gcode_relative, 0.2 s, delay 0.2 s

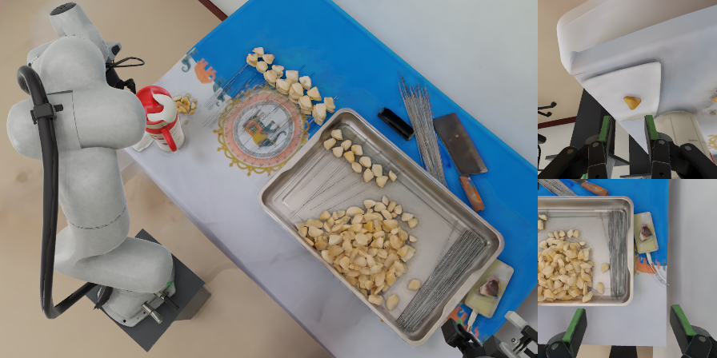R 346 -365 379, 46 -2 -89, -2 -100 1, 90. L 290 658 57, -20 -42 -88, 92 -40 -1, 41. Camera 133 -17 1363, 20 17 -97, 64 -77 0

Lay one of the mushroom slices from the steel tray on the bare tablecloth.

T2 G91 G1 X-4.7 Y9.1 Z27.8 A3.6 B-1.6 C-0.9 S40.8
